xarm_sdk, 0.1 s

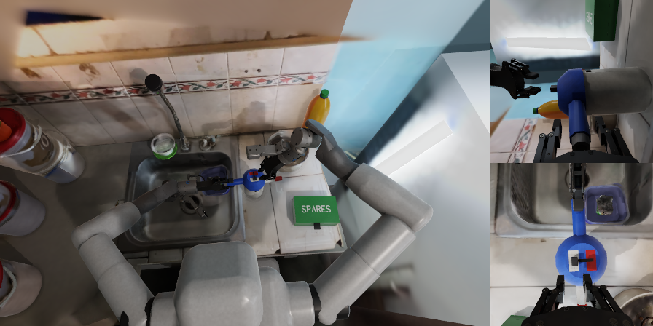R 427 -123 363, -3 50 -86, 100 6 0, 24. L 434 -2 280, 4 -100 0, -1 0 -100, 45. Camera 42 -45 1238, 45 -2 -89, -8 -100 -2
right.set_servo_cartesian([426.6, -122.8, 363.0, 179.9, -30.3, 93.4])
right.set_gripper_position(287)
left.set_servo_cartesian([433.8, -1.5, 280.3, -90.1, -0.3, -177.7])
left.set_gripper_position(528)

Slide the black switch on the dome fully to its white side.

right.set_servo_cartesian([426.5, -122.9, 362.7, 179.9, -30.2, 93.4])
right.set_gripper_position(311)
left.set_servo_cartesian([433.7, 14.5, 280.0, -90.3, -0.2, -177.6])
left.set_gripper_position(534)
